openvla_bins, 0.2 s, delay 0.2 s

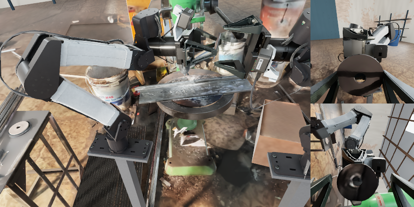R 175 -142 529, -100 -5 2, 2 -74 -67, 97. L 153 -150 548, 91 11 -39, -38 59 -72, 70. Camera 1065, -11 -78 -61

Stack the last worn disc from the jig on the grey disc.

130 129 127 128 127 126 255 121 127 138 120 118 126 141
